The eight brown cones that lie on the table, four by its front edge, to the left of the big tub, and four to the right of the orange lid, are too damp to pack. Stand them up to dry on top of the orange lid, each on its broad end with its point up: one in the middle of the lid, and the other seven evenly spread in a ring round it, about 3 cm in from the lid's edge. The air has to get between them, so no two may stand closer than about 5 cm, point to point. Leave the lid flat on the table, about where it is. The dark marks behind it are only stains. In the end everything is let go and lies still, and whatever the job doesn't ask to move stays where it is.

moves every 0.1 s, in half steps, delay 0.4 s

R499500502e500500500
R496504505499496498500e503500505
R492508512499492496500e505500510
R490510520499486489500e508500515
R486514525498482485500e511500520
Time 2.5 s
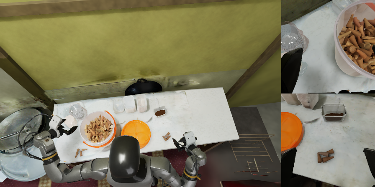C559 R556724319465557574592505539082e556723256 L403710331542558570587495452082e407700267

R483520530497478480500e512500524
R478524533496474478500e512500529
R473528536495470474500e513498533
R471532535494466471500e514496536
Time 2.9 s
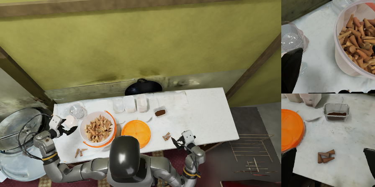C559 R554726321463559572590503544082e556723257 L403710331542558570587495452082e407700267

R467536534493462467500e514494537
R465538533494460463500e513492539
R463542533495456459500e513492539
R462546528495454455500e513490541
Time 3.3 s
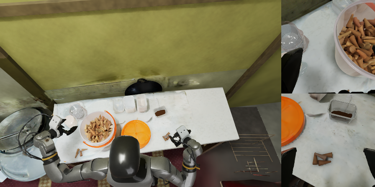C559 R550730327460566564581492558082e558723262 L403710331542558570587495452082e407700267

R465548525496452451500e511488541
R469548520496450449500e511486541
R475548515495448446500e509484540
R480548511495446446500e510482538
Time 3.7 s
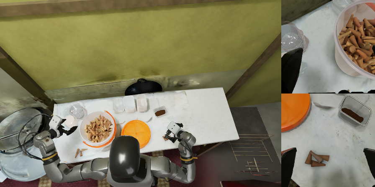C559 R544737333462577551560479577082e561721269 L403710331542558570587495452082e407700267

R486550504496446444500e508482536
R492548500496446444500e507482533
R498544499495446446500e505480531
R507542496495448446500e506480529
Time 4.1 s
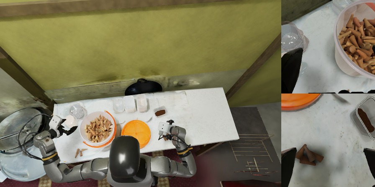C559 R539746336474588538526468591082e563719276 L403710331542558570587495452082e407700267

R514540494494450448500e505480526
R519534493493454452500e504480522
R523528494495458455500e504480522
R525524493494460458500e503482518
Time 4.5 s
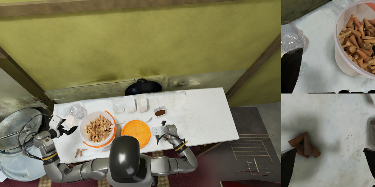C559 R538753336491595530489469595082e564716282 L403710331542558570587495452082e407700267

R525520493494464463500e502484515
R524514497495470469500e502486513
R521508500497476474500e501488511
R516504503499482481500e502490509
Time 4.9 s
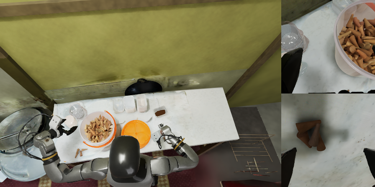C559 R541761334512596525455483588082e565713286 L403710331542558570587495452082e407700267

R509498505501488488500e500492506
R504494507502494494500e501496504
R502492509
R499492510
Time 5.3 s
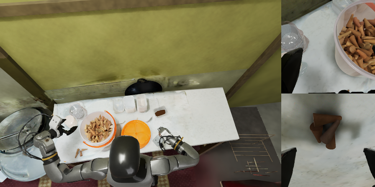C559 R546765331527593523436499577082e565710288 L403710331542558570587495452082e407700267

R499490512
R499490512
R499492510
R498494506
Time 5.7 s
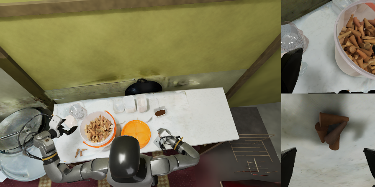C559 R547765331529593523433503574082e565710288 L403710331542558570587495452082e407700267

R499498504
hold
hold
hold
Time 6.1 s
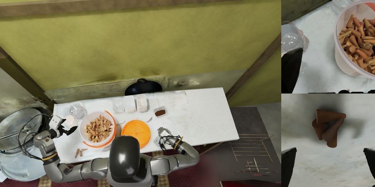C559 R547765332529592525433501574082e565710288 L403710331542558570587495452082e407700267

hold
R501502502500500500460
R503504503500500500460
R503504505500500500460
R503506505500500500476
R503506505499500502489
R503508505e502488509
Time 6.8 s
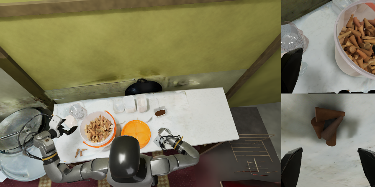C559 R547764332530592525433501574058e565709289 L403710331542558570587495452082e407700267

R503508505e501486511
R504510499
R506512495
R506508500
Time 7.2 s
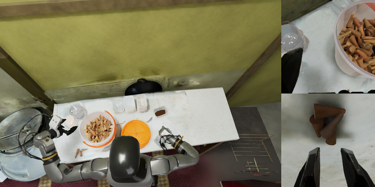C559 R548765334530592526433501574025e565709289 L403710331542558570587495452082e407700267

R506508502
R506508502
R504508501
R501508502
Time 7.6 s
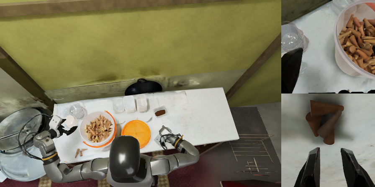C559 R548766335530592526433501574025e565708290 L403710331542558570587495452082e407700267

R501508502
R501508502
R500508500
R501508498
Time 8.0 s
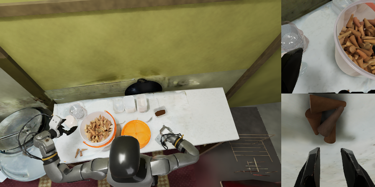C559 R550766336530592526433501574025e565708291 L403710331542558570587495452082e407700267

R501510498e500494508
R501510498e500494508
R503512497
R506514495
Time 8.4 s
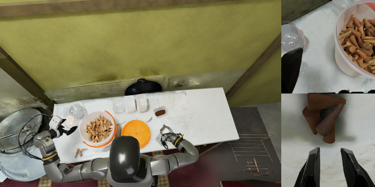C559 R550767337530592526433501574025e565708291 L403710331542558570587495452082e407700267

R504512499
R502510501
R500510500
R501506498
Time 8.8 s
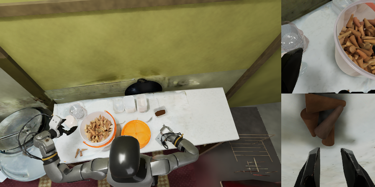C559 R550769337530592526433501574025e565708292 L403710331542558570587495452082e407700267

R499504498
hold
hold
hold
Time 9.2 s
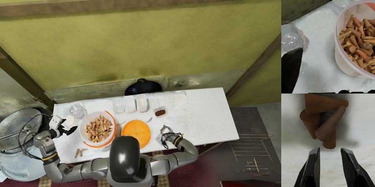C559 R551770337529592525433501574025e565708292 L403710331542558570587495452082e407700267

R499504498
R500506500
R501508502
R503508503
R501506502
R501506502
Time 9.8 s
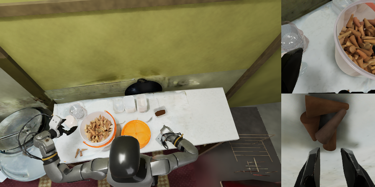C559 R551771337529592525433501574025e564709292 L403710331542558570587495452082e407700267

R501506502
R501506502
R501506502
R501508502
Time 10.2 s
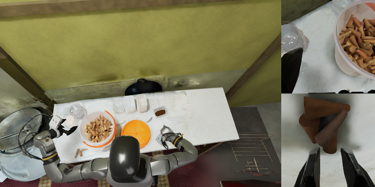C559 R551772337529592525433501575025e564709292 L403710331542558570587495452082e407700267

R503508503
R501508502
R501508502
R501508502
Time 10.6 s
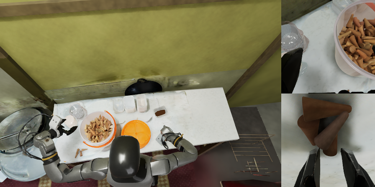C559 R551773337529592525433501575025e564710293 L403710331542558570587495452082e407700267

R501508502
R500500500
R500500500500500500500
hold
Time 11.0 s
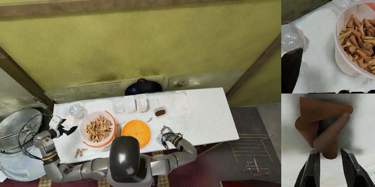C559 R552774338529592525433501575025e564710293 L403710331542558570587495452082e407700267

hold
R499500498
R497500497
R497500497500500500495
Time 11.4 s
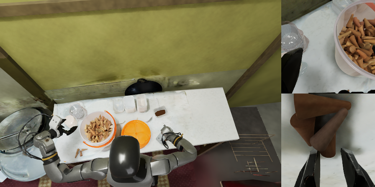C559 R552774339529592526433500575025e563710293 L403710331542558570587495452082e407700267

R499502498500500500495
R501502498500500500495
R501502498500500500495
R501502498500500500495
R501500498500500500495
R500500500500500500495
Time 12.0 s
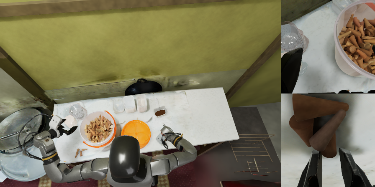C559 R551774339529592526433500575020e563710293 L403710331542558570587495452082e407700267

R500500500498500499495
R500500500498500499508
R508500507
R519498514
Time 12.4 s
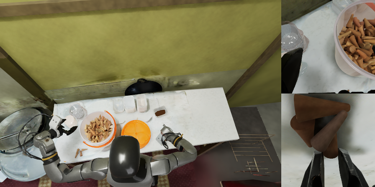C559 R552774338529592526433500575016e563710293 L403710331542558570587495452082e407700267

R526496518
R523496515
R514492508
R507486506
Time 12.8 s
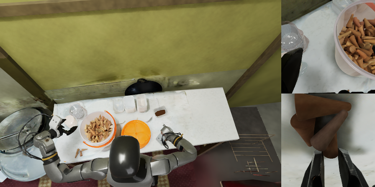C559 R552774339529592526433501574016e563710293 L403710331542558570587495452082e407700267

R503464505
R500446506
R496432505495500511500
R493428504486500521500
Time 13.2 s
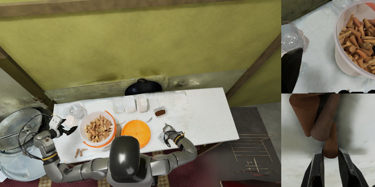C559 R555774341530592525433501574016e564709294 L403710331542558570587495452082e407700267

R491426502479500527500
R492428500477500529500
R496454499486502521500
R496478501495502511500
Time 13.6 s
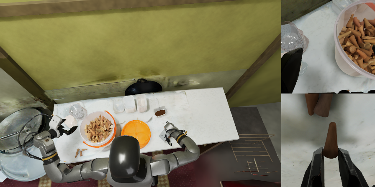C559 R556765341528593523433501574016e565704293 L403710331542558570587495452082e407700267

R499492502
R501492504
R501492504
R501492504
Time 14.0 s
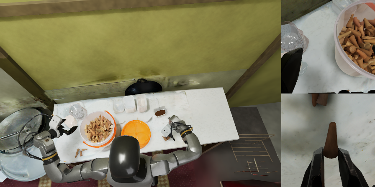C559 R555755341515598512433501574016e566698294 L403710331542558570587495452082e407700267

R501494504
R501496502
hold
hold
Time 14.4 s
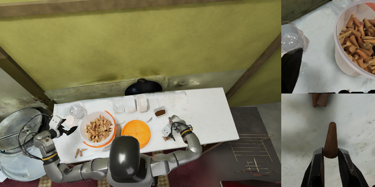C559 R555755341515598512433501574016e566698294 L403710331542558570587495452082e407700267

hold
hold
R492504500498500506500e499504502
R468516497496504520500e498512501
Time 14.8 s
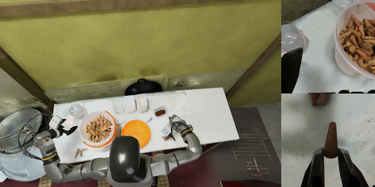C559 R555755341515598512433500575016e566698294 L403710331542558570587495452082e407700267

R434530491493508538500e495524503
R401542483489516557500e494536500
R378542483487524573500e492546500
R363532484485534587500e489554495
R359516490482544595500e486558490
R365500500480552596500e483560487
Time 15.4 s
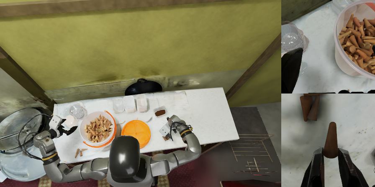C559 R548758340500600509436493576016e566700295 L403710331542558570587495452082e407700267

R380486510477558593500e478560481
R404480520474564588500e477558479
R429478527472566581500e476552474
R453482532473562571500e478546475
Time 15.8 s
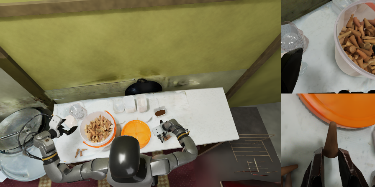C559 R524764337452588505464475590016e563710293 L403710331542558570587495452082e407700267

R471488529474554559500e478538477
R485494523479544544500e483528480
R492498512485528529500e490518485
R493500502492512514500e494510492
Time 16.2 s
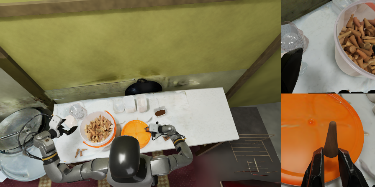C559 R509762339421558518508481598016e560719290 L403710331542558570587495452082e407700267

R493500496496504507500
R493500494
R490500493
R488500492
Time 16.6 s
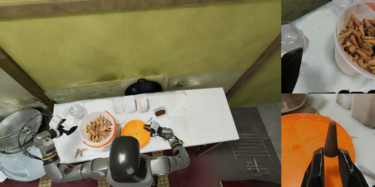C559 R505760345415538536539500592016e557724287 L403710331542558570587495452082e407700267

R488500492
R492502491
R495502494
R497502497
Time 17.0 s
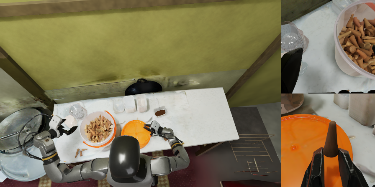C559 R506760345415537538541501591016e557725286 L403710331542558570587495452082e407700267

hold
hold
hold
hold
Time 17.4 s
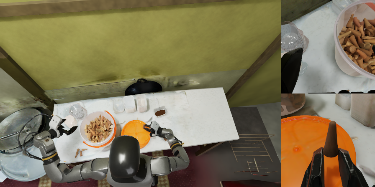C559 R505760344414536537540502591016e556725286 L403711331542558570587495452082e407700267

R499502502
R499504504
R500506506
R500508506
R498508506
R499508504
R499510504
